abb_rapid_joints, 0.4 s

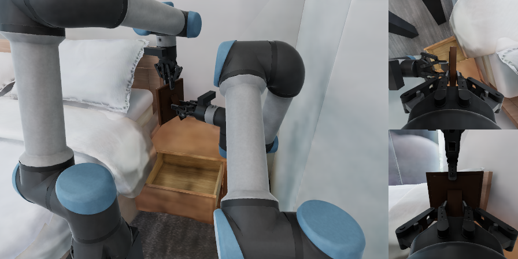R joints -169 -36 101 -242 -33 -2, 574 208 763, 38 93 -3, 93 -38 0, 38. L joints -193 -78 91 -103 -92 189, 583 247 849, -1 -2 -100, 38 93 -3, 18. Camera -355 -80 1202, 84 20 -50, 23 -97 0
T_ROB_R: MoveAbsJ [-169.0,-36.3,100.8,-242.2,-33.1,-2.2], vmax, fine, tool0;
T_ROB_R: g_MoveTo 37.7;
T_ROB_L: MoveAbsJ [-193.0,-78.0,91.4,-103.1,-91.6,189.2], vmax, fine, tool0;
T_ROB_L: g_MoveTo 18.4;

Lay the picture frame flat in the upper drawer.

T_ROB_R: MoveAbsJ [-172.5,-50.7,104.9,-185.3,-21.7,-47.0], vmax, fine, tool0;
T_ROB_R: g_MoveTo 0.0;
T_ROB_L: MoveAbsJ [-186.0,-76.5,90.5,-103.8,-106.2,181.0], vmax, fine, tool0;
T_ROB_L: g_MoveTo 0.5;
